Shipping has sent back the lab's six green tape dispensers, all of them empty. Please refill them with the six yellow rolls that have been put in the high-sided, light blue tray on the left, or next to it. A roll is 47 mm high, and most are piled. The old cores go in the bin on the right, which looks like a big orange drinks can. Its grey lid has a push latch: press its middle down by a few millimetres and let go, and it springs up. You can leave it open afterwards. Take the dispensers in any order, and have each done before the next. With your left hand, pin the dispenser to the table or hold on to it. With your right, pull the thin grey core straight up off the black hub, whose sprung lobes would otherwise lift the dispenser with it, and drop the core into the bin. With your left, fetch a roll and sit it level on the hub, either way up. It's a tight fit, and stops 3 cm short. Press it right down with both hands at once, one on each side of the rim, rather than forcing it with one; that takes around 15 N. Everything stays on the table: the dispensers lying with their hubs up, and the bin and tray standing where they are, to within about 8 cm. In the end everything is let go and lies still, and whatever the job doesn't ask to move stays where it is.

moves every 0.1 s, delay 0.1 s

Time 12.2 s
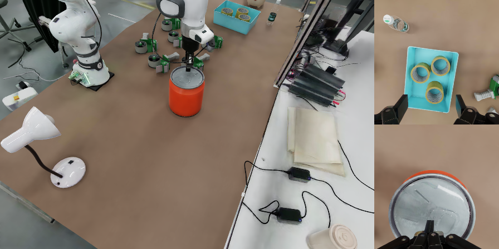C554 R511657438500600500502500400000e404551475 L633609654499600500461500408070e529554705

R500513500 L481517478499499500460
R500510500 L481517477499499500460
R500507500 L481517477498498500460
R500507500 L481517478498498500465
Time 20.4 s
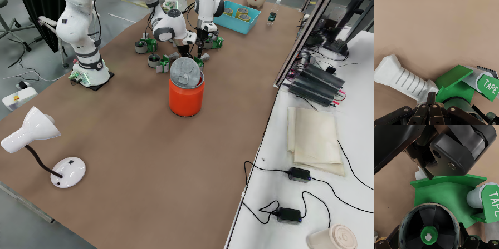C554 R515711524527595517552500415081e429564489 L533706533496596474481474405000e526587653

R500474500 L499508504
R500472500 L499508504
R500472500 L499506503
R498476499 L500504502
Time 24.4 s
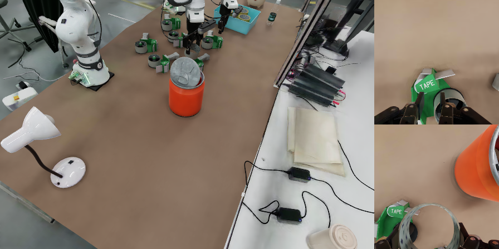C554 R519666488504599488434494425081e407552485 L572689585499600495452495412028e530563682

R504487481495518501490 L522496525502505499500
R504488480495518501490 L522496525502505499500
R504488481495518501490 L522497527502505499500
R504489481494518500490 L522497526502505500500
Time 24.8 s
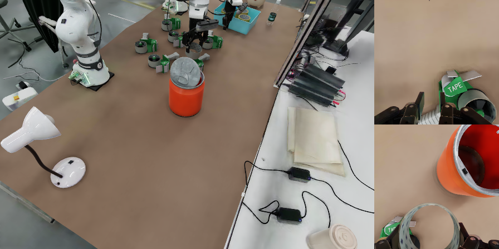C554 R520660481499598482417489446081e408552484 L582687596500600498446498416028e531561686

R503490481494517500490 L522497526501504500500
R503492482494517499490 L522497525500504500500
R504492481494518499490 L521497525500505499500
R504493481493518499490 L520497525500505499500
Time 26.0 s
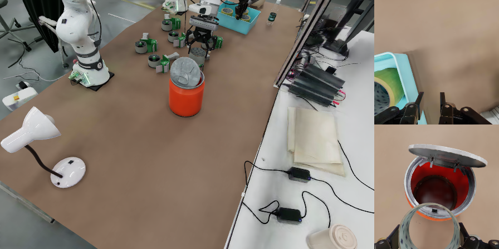C554 R522653459484592463403492522081e417556483 L610684629500600500429500429028e533557698

R503499486494511498490 L522496525500505500500
R502499489495509498490 L522496524500505500500
R502499490495508498490 L522497524500505501500
R502499491496507498490 L522497524500505501500
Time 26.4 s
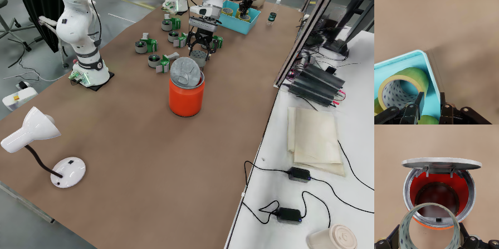C554 R523652454481590460407497537081e420557483 L619683640500600500424500434028e534557701

R502500493496505499490 L523498524500504500500
R502499496498503499490 L521498522500504500500
R501499498 L518498519500504500500
L512499511
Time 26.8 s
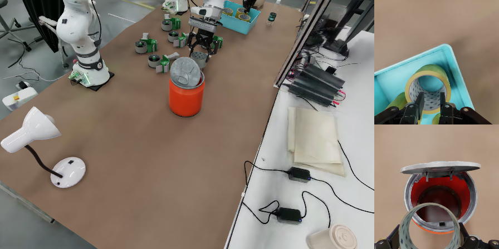C554 R523652452480589458410500543081e421558483 L627682650500600500420500440028e536558703

L510499509500502500500
L509499509
L511499511501501500500
L509500509501502500500
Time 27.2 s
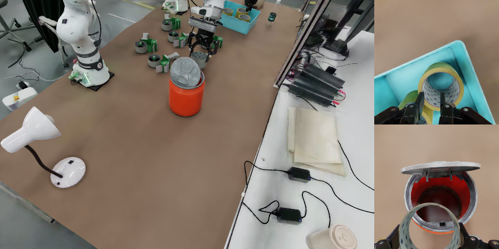C554 R523652452480589458410500543081e421558483 L631681655500600500419500442028e538558704

L507500505
L507499506
L507499506500501500500
L506500505
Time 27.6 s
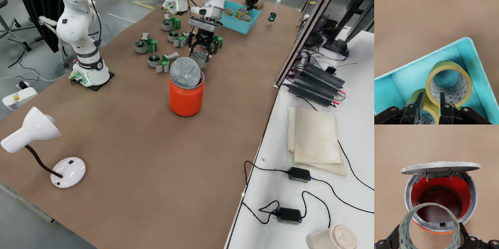C554 R523652452480589458410500543081e421558483 L634681658500600500418500443028e539559705

L506500505500501500500
L505500504
L504499502
hold
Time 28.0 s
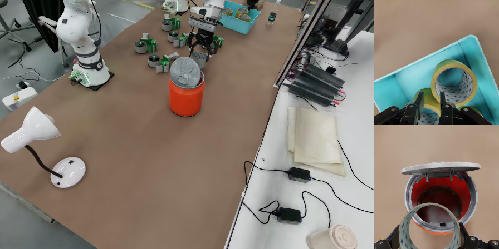C554 R523652452480588458410500543081e421558483 L635681659500600500417500444028e539559705

hold
hold
hold
hold
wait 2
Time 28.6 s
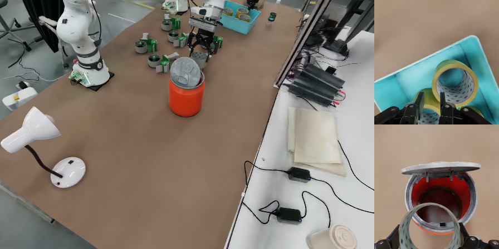C554 R523652452480588458410500543081e421558483 L636680660500600500417500444028e540559705

hold
R497502492 L500510500
R493504483 L500518500
R489507476 L500528500
R487507475 L500529501
R489510480 L500526501
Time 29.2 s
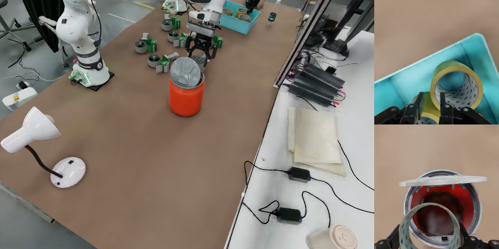C554 R520654444479588458410500544081e420557481 L635689659500600500417499445028e543562704

R492513484 L501523500
R495513490 L501516500
R496511493 L501512500
R498505497 L501505501
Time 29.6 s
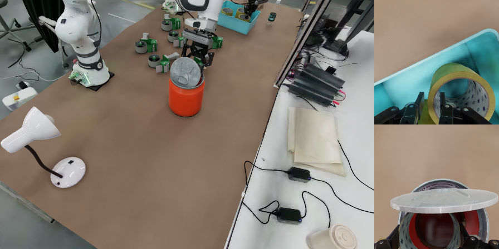C554 R517659438480588458410500544081e418556480 L635698659500600500417500445028e547565703

R500502499
R501500500500499500514 L500500500500500500472
R500500500500499500508 L500500500500500500472
R500501500500500500508 L500500500500500500476
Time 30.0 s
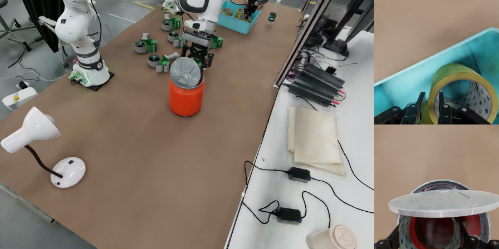C554 R517660437480588458410500543083e418556480 L636699660500600500417500444020e548565703

L500500500500500500486
R503496507 L500489500500500500491
R506490514 L500477500500500500493
R507487517 L499470500500500500493
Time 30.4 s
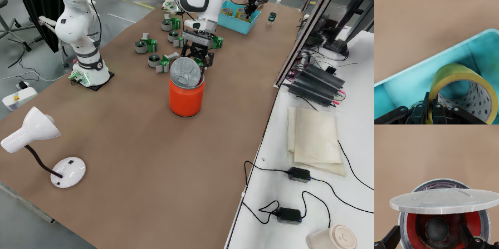C554 R518659439480588457410500543088e418557480 L636696660500600500417500445008e547564703

R505489513 L498474500500500501493
R504493508 L498483500
R503495507 L499486500
R503495507 L499487500
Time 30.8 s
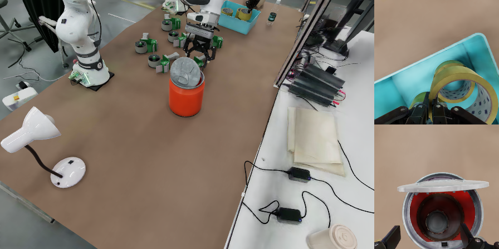C554 R520654444480588457410500543088e419557481 L636687660500600500417500444008e542561705

R502497504 L499492499
R501498503 L500494499
R501498504 L500494500
R502497505 L499491500
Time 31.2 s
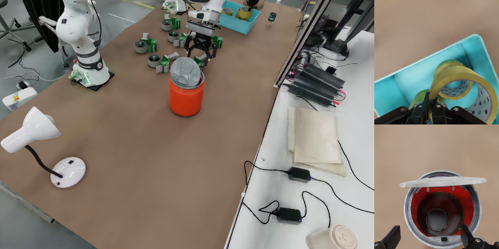C554 R521653446480588457410500543088e419557481 L636683660500600500417500444008e541560705

R502496505 L498491500
R502497504 L499492499
R501498504 L499494499
R500499502 L499497500
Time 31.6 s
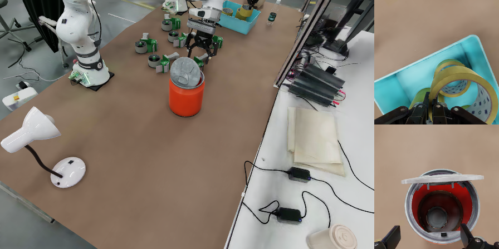C554 R521652447480588457410500543088e419557482 L636680660500600500417500444008e540559705

hold
hold
hold
hold
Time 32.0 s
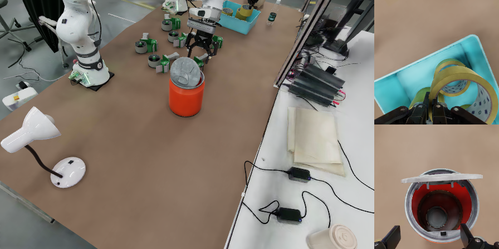C554 R521652448480588457410500543088e419557482 L636680660500600500417500444008e539559705

hold
hold
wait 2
R498506509503497500493 L493499492
R496512518505495500493 L486499484500498500493
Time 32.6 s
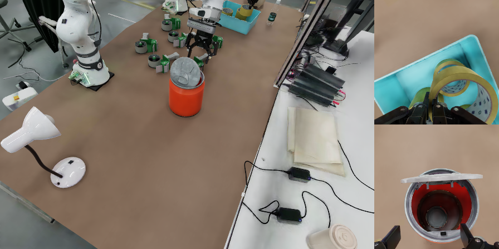C554 R521652448480589458409499542087e419557482 L635680659500600500417500445008e539559705

R493518526507494499485 L479499477500496500493
R492518528508492499490 L478499476500496499493
R492519528509492499460 L478500476500496499493
R492519528508492498460 L477499475500496499493
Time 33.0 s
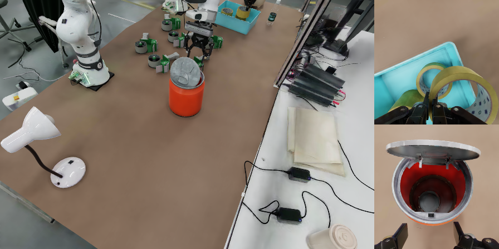C554 R519659459484593466406496533070e416556483 L627679650500600500419499441008e536557703

R492520528508492498460 L478500475500496500493
R491519528508492498460 L478500475500495500493
R491519528508492498460 L478501476500495500493
R492519528508492497460 L478500475500496499493
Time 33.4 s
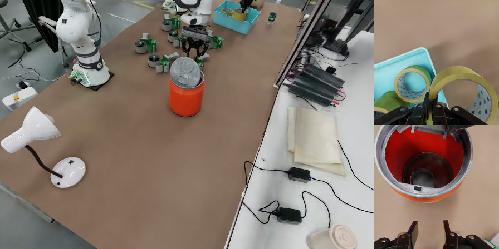C554 R516667471489596476402494521037e413554483 L617679639499600500423499436008e532556701

R492519529508492497467 L478501475500496499493
R492519528508492497477 L479502476501496500493
R492519528508492497486 L479503476501496500493
R492519528507492497495 L480502476500496500493
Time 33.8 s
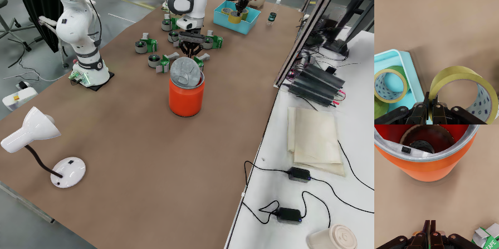C554 R514676483495599486400496508003e411553484 L607679629499600500427499432008e529555699

R492517526507492497500 L479503475500496499493
R492516525506493497500 L479504475500496499493
R493514522506494497500 L478504475500496499493
R494513520505494497500 L479504475500496500493
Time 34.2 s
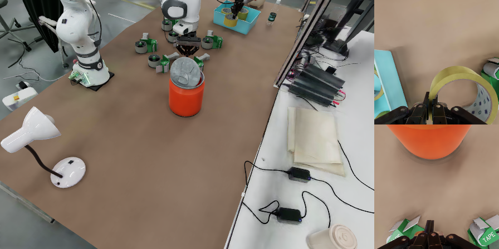C554 R511683494500600496400500497000e410553485 L597680618500600500431499427008e528556696

R495510517504495498500 L480504475501496500493
R496509514503496498500 L480504474501496499493
R497508512503497498500 L480503474500496499493
R497507509503497498500 L480503475500496500493
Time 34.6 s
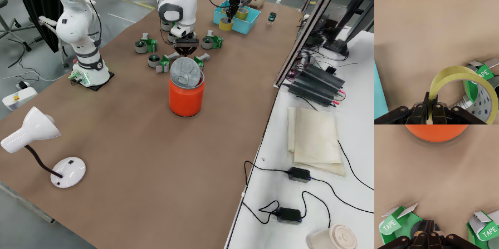C554 R509687501503600501401503490000e410553486 L587682608500600500435500424008e528557693

R498504504 L480504475500496500493
L479504473501496500493
L479503474501496499493
L480503474500496499493
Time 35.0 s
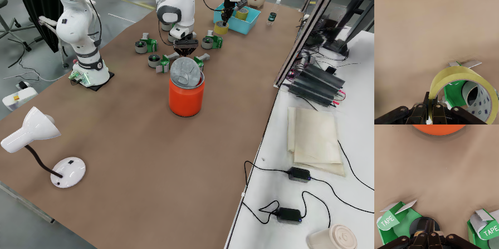C554 R509688502504600503401505488000e411553486 L577683597499600500440499420008e528558689

L480504475500496499493
L479504474500496500493
L480503474500496500493
L480503474501496500493
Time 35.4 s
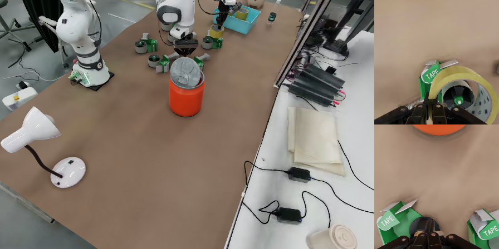C554 R509688502504600503401505488000e411553486 L568684587499600499445499417008e527560684

L480504475501496499493
L479504473500496499493
L479503474500495499493
L480503474500495500493
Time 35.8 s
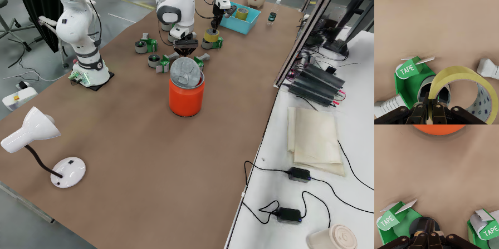C554 R509688502504600503401505488000e411553486 L558685576500600499450499414008e527564678

L479504474501496500493
L480504474501496499493
L480504474501496499493
L480503473500496499493
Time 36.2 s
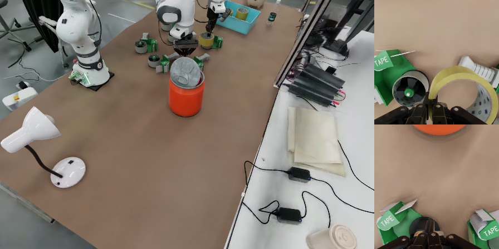C554 R509688502504600503401505488000e411553486 L548686566499600500455500411008e527568671

L480504474500496499493
L480504474500496499493
L479504474501496499493
L481504474501496499493
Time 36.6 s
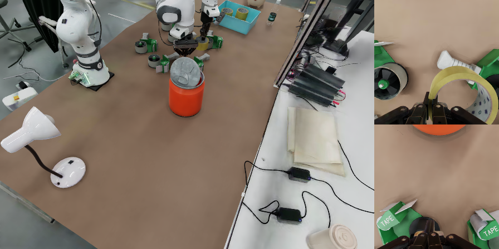C554 R509688502504600503401505488000e411553486 L538687555499600500460499408008e525573665

L481504474500496499493
L480504473500496499493
L481504476500496499493
L483504478501497499493
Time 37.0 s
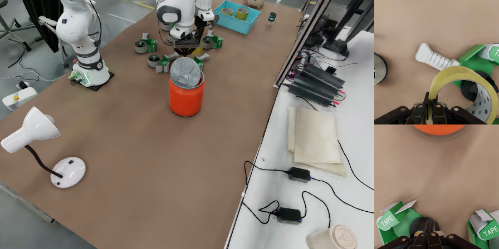C554 R509688502504600503401505488000e411553486 L529689545499600500465499406008e522579658

L492502487
L495502488500498499493
L494502488
L491503488500498499493
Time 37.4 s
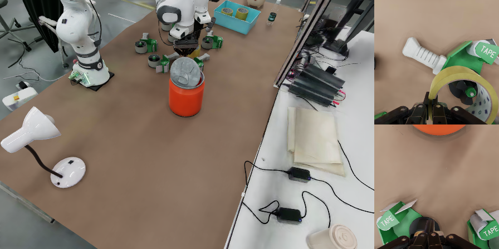C554 R509688502504600503401505488000e411553486 L524689539499600500468499405008e520583653

L492503490
L496501492
L497502493500499499493
L497503494
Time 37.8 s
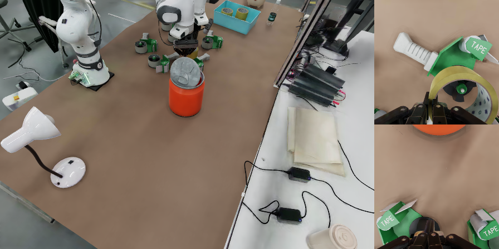C554 R509688502504600503401505488000e411553486 L521690536499600500470500405008e519587651

L496502494500498499493
L496502494
L497501494
L499502496
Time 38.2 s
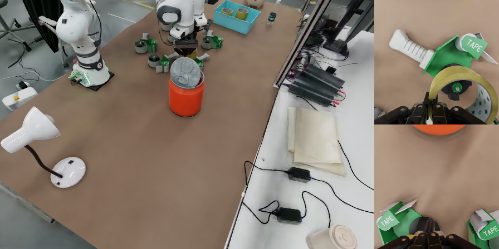C554 R509688502504600503401505488000e411553486 L519690534500600500471499404008e518588649

L501502498
L502502499
hold
hold
